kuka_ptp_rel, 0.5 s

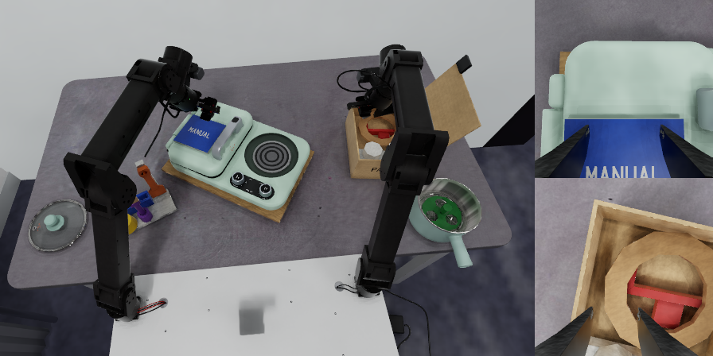R joints -12 119 115 -72 -4 -15, 449 -391 142, 24 0 -97, 5 -100 1, 33. L joints -21 124 129 -67 7 7, 476 89 185, 36 -29 -89, -52 -85 7, 54. Camera -146 -44 865, 50 -3 -87, -9 -100 -1

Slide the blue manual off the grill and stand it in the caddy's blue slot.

R: GRIP(34.4)
L: PTP_REL {A1 -0.54, A2 8.80, A3 8.68, A4 -4.36, A5 -0.82, A6 -0.03}
L: GRIP(55.0)
